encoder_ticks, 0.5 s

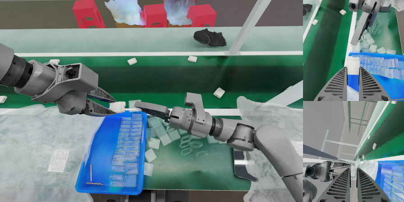R joints -60 -46 -31 -79 113 -57 28, 540 -4 187, 28 96 1, 17 -4 -98, 17. L joints -21 60 100 -117 -49 50 -44, 532 91 195, 21 -40 -89, -98 -12 -18, 35. Camera 317 -57 585, 52 2 -85, 2 -100 -2
1370,1527,1692,1149,3331,1403,2367,17,1811,2736,3190,718,1486,2612,1545,35

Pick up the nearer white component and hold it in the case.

1368,1527,1692,1149,3331,1403,2366,14,1816,2727,3187,719,1479,2617,1555,31
